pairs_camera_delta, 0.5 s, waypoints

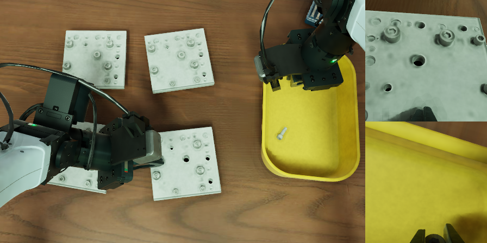R 202 -77 720, -10 34 93, -18 -93 32, 12. L -47 69 674, 79 20 58, 6 91 -40, 0. Camera 712, 2 -30 -95

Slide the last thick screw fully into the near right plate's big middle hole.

R: position x=-34 y=-1 z=-77 rotation rx=+3.8 ry=-7.7 rz=+22.3 grip=-6 | L: position x=-6 y=+4 z=+12 rotation rx=-0.8 ry=-3.1 rz=-0.1
